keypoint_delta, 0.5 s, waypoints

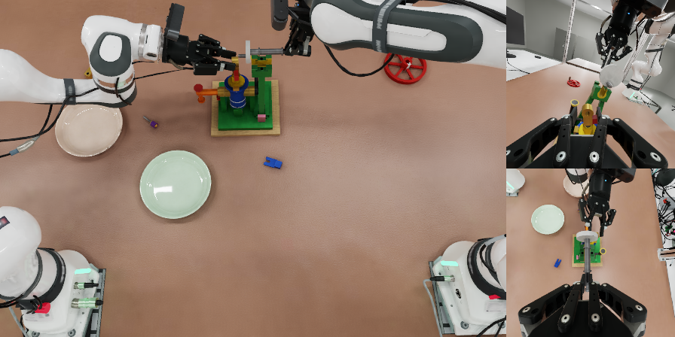R 74 748 554, -27 96 5, -1 -6 100, 12. L -71 836 584, 96 25 -8, 0 -31 -95, 45. Camera 1039, -2 94 33, 100 2 0

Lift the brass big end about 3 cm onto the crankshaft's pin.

R500500500499499511499500488 L500500501500513538500488462
